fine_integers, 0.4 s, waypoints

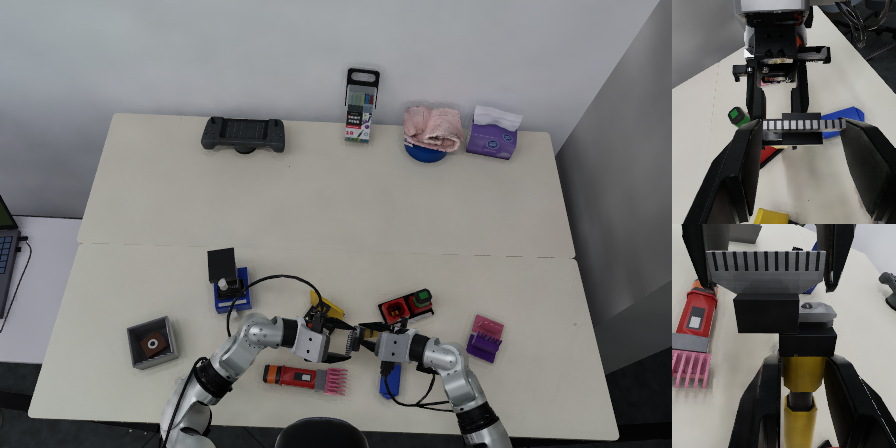R 302 -59 141, 31 88 -36, 90 -15 40, 22. L 271 -28 179, -1 -93 -37, -90 17 -40, 45. Camera 26 -6 1099, 47 1 -88, 4 -100 1
30188,-5873,14143,-15317,-16998,-14426,2197,27114,-2798,17943,11608,-18697,12551,4538

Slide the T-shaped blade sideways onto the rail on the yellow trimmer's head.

30167,-5880,14064,-15360,-16970,-14399,0,28342,-3088,18550,11759,-18756,12514,46
